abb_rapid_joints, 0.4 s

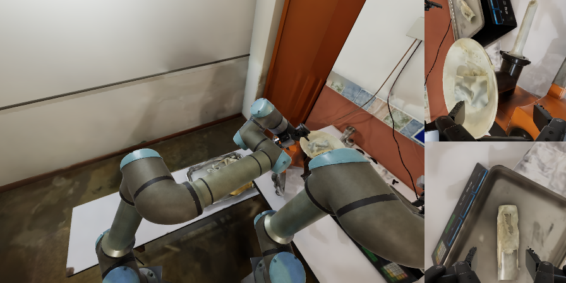R joints 2 -79 91 -102 -91 46, 155 -841 433, 0 0 -100, 73 -69 0, 64. L joints 29 -56 64 -139 -110 -67, 457 -454 530, -1 -69 -72, 1 72 -69, 86. Camera -48 -41 1173, 65 -3 -76, -7 -100 -2
T_ROB_R: MoveAbsJ [2.3,-78.5,90.6,-102.3,-90.7,46.4], vmax, fine, tool0;
T_ROB_R: g_MoveTo 63.5;
T_ROB_L: MoveAbsJ [28.8,-55.7,64.4,-139.0,-110.3,-67.0], vmax, fine, tool0;
T_ROB_L: g_MoveTo 86.5;

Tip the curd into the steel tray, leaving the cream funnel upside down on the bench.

T_ROB_R: g_MoveTo 63.0;
T_ROB_L: MoveAbsJ [27.8,-53.1,63.2,-140.6,-109.6,-67.8], vmax, fine, tool0;
T_ROB_L: g_MoveTo 26.4;
